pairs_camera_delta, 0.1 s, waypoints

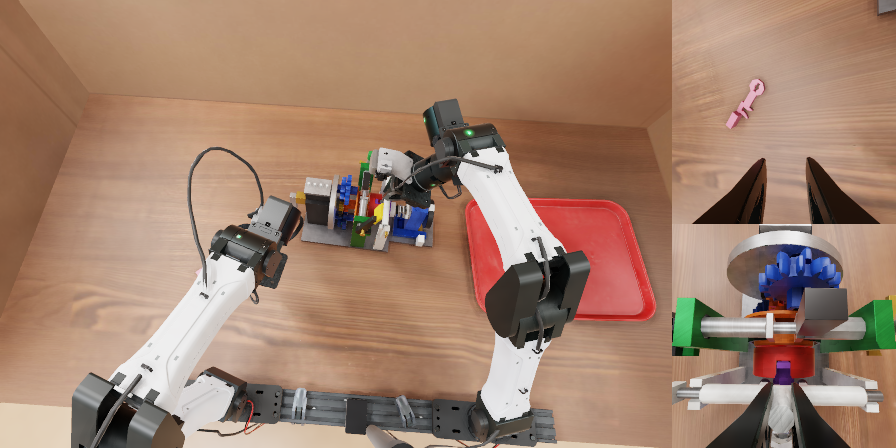R 111 -63 798, -54 27 80, 13 -91 39, 13. L -167 79 761, -29 12 95, 90 36 23, 27. Camera 868, 2 -40 -92

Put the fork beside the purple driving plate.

R: position x=+0 y=+5 z=+5 rotation rx=-0.7 ry=-0.2 rz=-0.4 grip=-13 | L: position x=+0 y=+0 z=+0 rotation rx=+0.1 ry=+0.3 rz=+0.1 grip=+1
